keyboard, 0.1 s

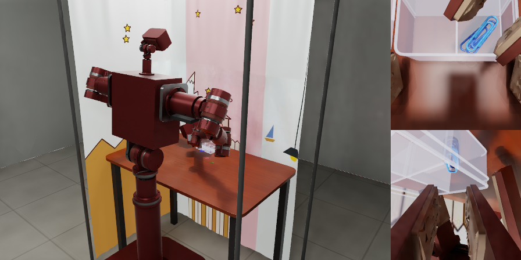R 20 822 2018, 0 60 80, -99 9 -7, 15. L 13 840 2050, 39 85 -36, -71 3 -71, 64. Camera 861, 0 34 94, 100 0 0

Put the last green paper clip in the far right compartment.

R> d1 r4 s6 k1 e1 j1 L> x13
